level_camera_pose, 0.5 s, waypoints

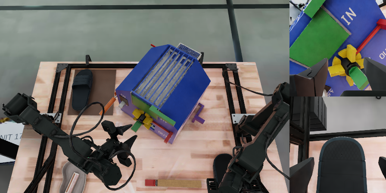R 316 904 3, 8 86 -51, -99 12 4, 79. L -54 769 223, 68 31 67, 33 69 -65, 44. Camera 1020, -1 90 43, 100 1 0
R579726251508586449401512504079 L487692306568531567533569435044

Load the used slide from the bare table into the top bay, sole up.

R581725250513585448402518503080 L487692306568530567533569435045
